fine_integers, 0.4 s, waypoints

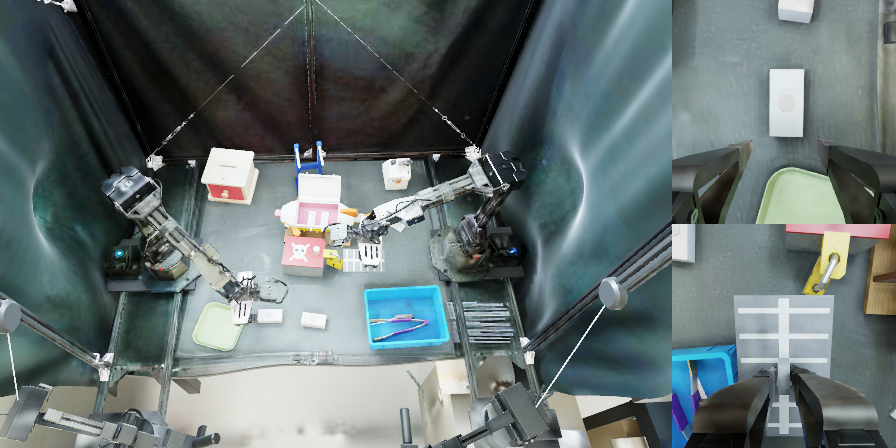R -69 -136 150, 0 17 -99, 100 -6 -1, 8. L -181 185 58, 0 -30 -96, -100 3 -1, 56. Camera -690 -14 1340, 53 -3 -85, -4 -100 1
-6903,-13623,15009,-21956,-20659,-1760,849,-18067,18526,5766,20246,-21014,3226,5558

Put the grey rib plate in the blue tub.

-16709,-20176,14318,-21458,-21231,-1827,0,-18069,18523,5769,20246,-21013,3226,5608
